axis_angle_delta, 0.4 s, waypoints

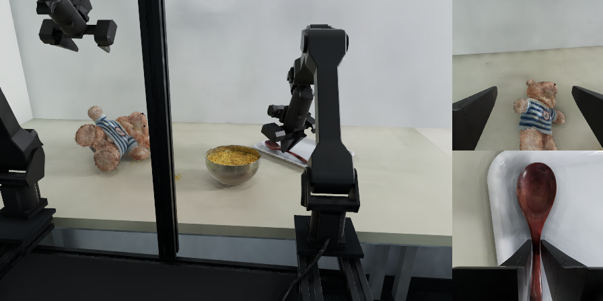R 465 -218 22, 19 22 -96, 70 -72 -3, 8. L 358 305 314, 77 2 -64, 1 -100 -1, 86. Camera -567 -215 418, 92 16 -37, 17 -99 0

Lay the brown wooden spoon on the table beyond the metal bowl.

right position: 0.0 0.0 1.7; rotation: -0.02 -0.14 0.99 0.1; gripper: 0.3
left position: 0.0 0.0 0.0; rotation: -0.04 -0.98 0.22 0.1
